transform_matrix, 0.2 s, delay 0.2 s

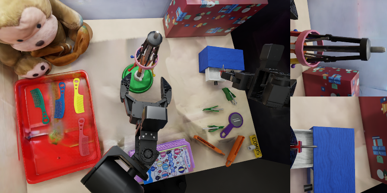R 478 -335 134, 49 -10 -86, -19 -98 1, 4. L 475 30 252, 93 -23 -29, -25 -97 0, 92. Camera 325 142 731, 16 -19 -97, -15 -97 17
right matrix: 0.848 -0.191 0.494 0.478 -0.162 -0.982 -0.102 -0.335 0.504 0.006 -0.863 0.134; gripper: 0.004
left matrix: 0.285 -0.246 0.927 0.475 -0.071 -0.969 -0.235 0.030 0.956 0.001 -0.294 0.252; gripper: 0.092

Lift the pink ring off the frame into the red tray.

right matrix: 0.730 -0.186 0.657 0.458 -0.141 -0.982 -0.122 -0.321 0.669 -0.003 -0.744 0.149; gripper: 0.000
